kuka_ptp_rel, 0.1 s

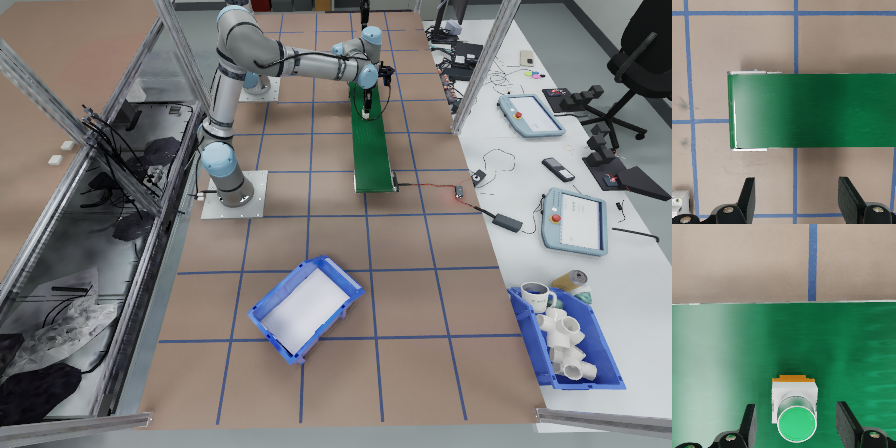R joints 114 -60 81 -112 -91 24, 571 23 129, 1 0 -100, 0 -100 0, 60. L joints -88 -98 -77 -94 90 2, 557 259 363, 0 0 -100, 0 -100 0, 61. Camera 426 -1114 1013, 0 51 -86, 100 -1 -1

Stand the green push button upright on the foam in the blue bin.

R: PTP_REL {A1 0.00, A2 0.33, A3 0.40, A4 -0.73, A5 0.00, A6 0.00}
R: GRIP(60.4)
L: GRIP(60.5)
